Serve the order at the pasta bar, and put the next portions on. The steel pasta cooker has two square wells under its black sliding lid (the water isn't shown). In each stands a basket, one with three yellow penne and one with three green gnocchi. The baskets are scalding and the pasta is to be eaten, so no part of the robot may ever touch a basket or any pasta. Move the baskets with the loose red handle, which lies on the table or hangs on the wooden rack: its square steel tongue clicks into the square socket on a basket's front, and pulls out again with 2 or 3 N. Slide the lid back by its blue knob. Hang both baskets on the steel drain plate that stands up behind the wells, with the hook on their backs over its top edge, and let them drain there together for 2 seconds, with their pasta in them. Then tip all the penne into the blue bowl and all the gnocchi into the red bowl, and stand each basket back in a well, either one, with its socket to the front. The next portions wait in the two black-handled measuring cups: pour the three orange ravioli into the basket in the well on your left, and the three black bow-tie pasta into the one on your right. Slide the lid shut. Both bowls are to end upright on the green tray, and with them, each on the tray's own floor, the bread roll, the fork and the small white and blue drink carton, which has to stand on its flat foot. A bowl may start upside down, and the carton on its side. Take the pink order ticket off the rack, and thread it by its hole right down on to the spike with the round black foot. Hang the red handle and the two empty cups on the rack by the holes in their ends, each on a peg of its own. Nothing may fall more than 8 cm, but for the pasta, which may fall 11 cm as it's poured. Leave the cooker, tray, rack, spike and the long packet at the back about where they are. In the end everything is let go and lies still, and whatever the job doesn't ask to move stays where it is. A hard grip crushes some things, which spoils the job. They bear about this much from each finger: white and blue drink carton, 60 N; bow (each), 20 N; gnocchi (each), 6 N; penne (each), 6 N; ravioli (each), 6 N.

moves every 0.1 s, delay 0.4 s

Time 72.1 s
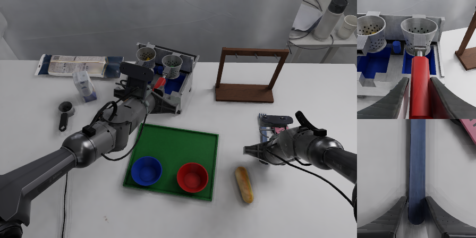C557 R566678334502596527600501491017 L488636364529548583594500467018

L501490499
L501493499
L501496499
hold
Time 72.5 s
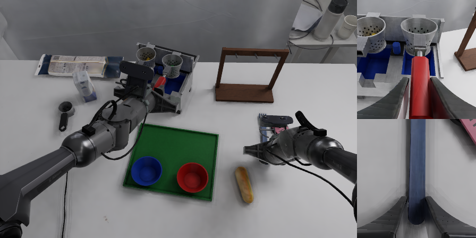C557 R566678334502596527600501491017 L488635364529548583595499467018

hold
hold
hold
hold
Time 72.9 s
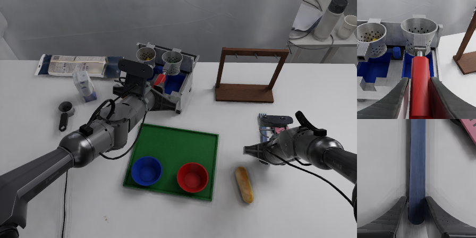C557 R566678334502596527600501491017 L488633364529547583595499467018

hold
L500500501
L501501501
L502501504
L502502506
L503505508500501500490
L504510509
L503513508
L502514506
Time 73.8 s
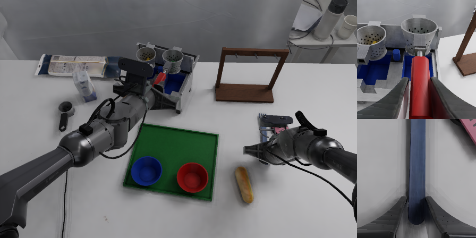C557 R566678334502596527600501491017 L489632365530545584594500467018

L502515503
L502515502
L502516501
L501518500
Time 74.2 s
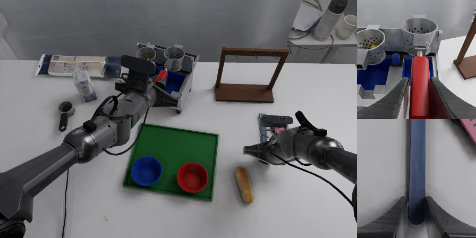C557 R566678334502596527600501491017 L489633367529545584594500467018

L500520499499500501490
L500521499500500501490
L499520499501500500490
L497519500502499499490
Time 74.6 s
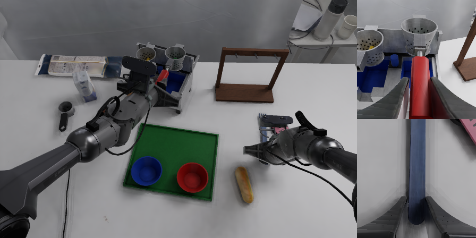C557 R566678334502596527600501491017 L490634368530543585594500467018

L496519499503498499490
L496520498504499499490
L496520498504499499490
L498520497503499499490
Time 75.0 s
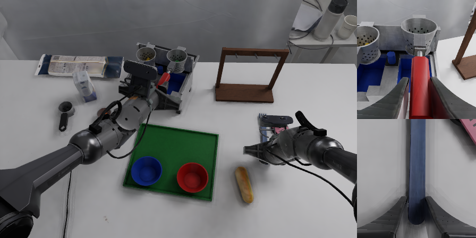C557 R566678334502596527600501491017 L491637368532542585594500465018

L499515498
L499511498
L499508499
L499508499
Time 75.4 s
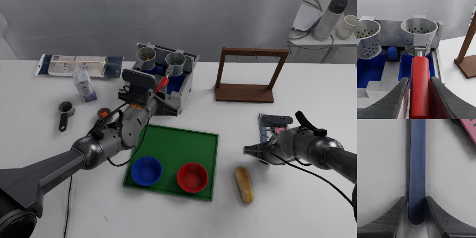C557 R566678334502596527600501491017 L489642367532538587594500466018

L499508499
L499508499
L499507499
L499506499
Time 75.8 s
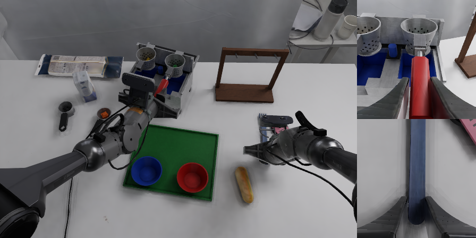C557 R566678334502596527600501491017 L489642367532537587594499466018

L499505499
L500504499
L500503500
L500502500
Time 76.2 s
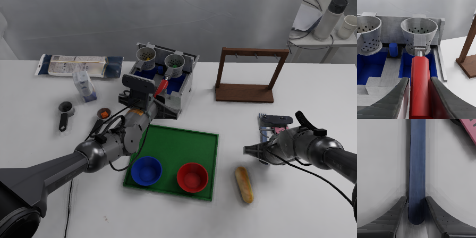C557 R566678334502596527600501491017 L489643367531536588594500467018

L500502500
L500502500
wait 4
L500501499
L499501497
L498501495
L497501492
L496501489
L495500487
L494500486
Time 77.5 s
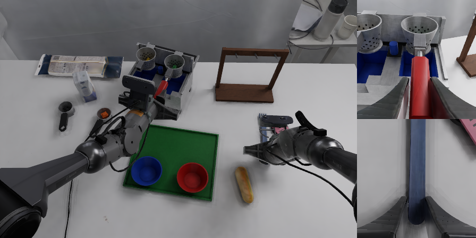C557 R566678334502596527600501491017 L489644367531536588594500467018

L495499484500501499490
L496498481501502499490
L490497484502503498490
L485493487503504498490
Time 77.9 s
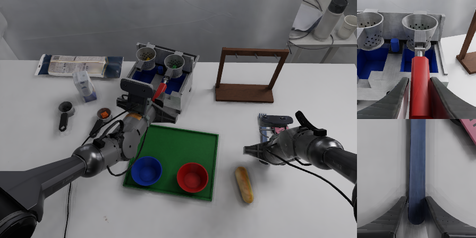C557 R566678334502596527600501491017 L488644364531537588594501467018

L468490499504503498490
L450489512504500498490
L445492519503497498490
L449495520501496498490
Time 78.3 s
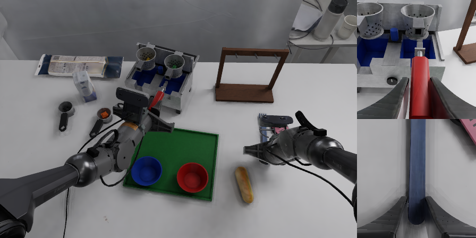C557 R566678334502596527600501491017 L486646358534538586593500463018

L469495517501498498490
L484495515
L496494511
L500493509
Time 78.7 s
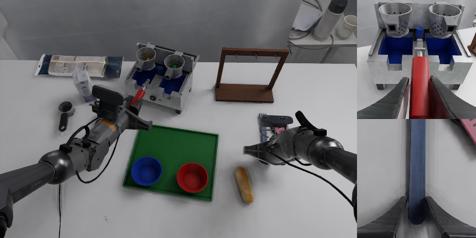C557 R566678334502596527600501491017 L469646362533536587594500465018

L500492506
L499494504
L498494504
L498494504
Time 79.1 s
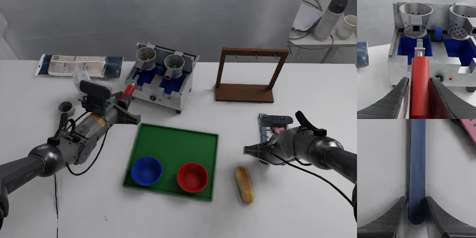C557 R566678334502596527600501491017 L466646365533536587594499465018

L498494503
L498495503
L499496502
L500497501
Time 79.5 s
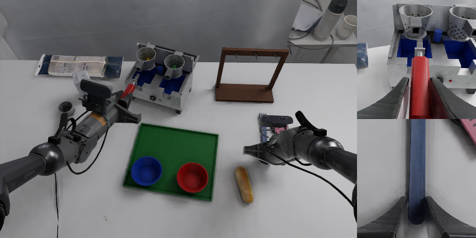C557 R566678334502596527600501491017 L466646366533536587594499465018

hold
hold
hold
hold
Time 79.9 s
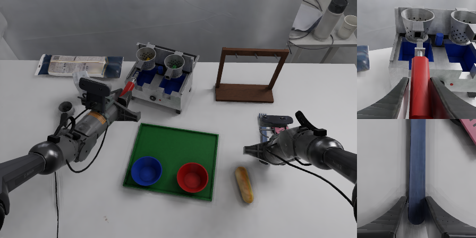C557 R566678334502596527600501491017 L465645367533535588594499466018

hold
hold
L500499499
hold
L499499499501499501490
hold
L500499499
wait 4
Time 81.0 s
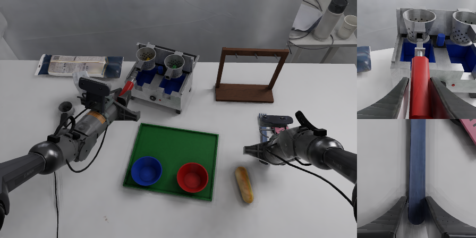C557 R566678334502596527600501491017 L465644367532535588594500466018

hold
hold
hold
hold
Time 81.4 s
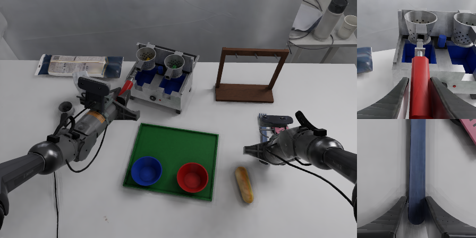C557 R566678334502596527600501491017 L464644367531535589594500467018

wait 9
L500499500
hold
L500499501
L500499501501500500490
L500499502
L501499503
L501500504
L502500505
L502500506
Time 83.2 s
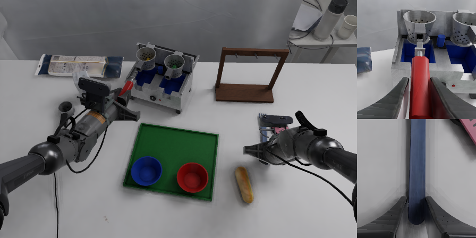C557 R566678334502596527600501491017 L465644367531534589594500467018

L502500507
L503501507
L503502507
L502502507
L502503507
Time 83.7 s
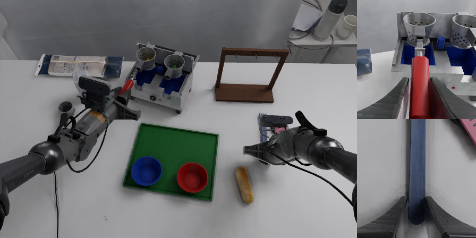C557 R566678334502596527600501491017 L465643367531533589594500467018

L501503505
L501504505
L501505504
L501505504
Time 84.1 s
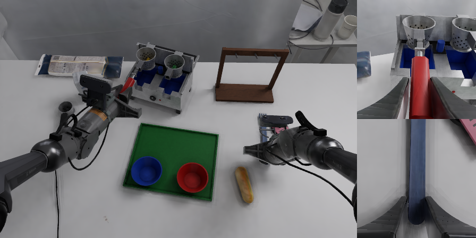C557 R566678334502596527600501491017 L466643369532532589594500467018

L501505504
L501504504
L500504503
hold
hold
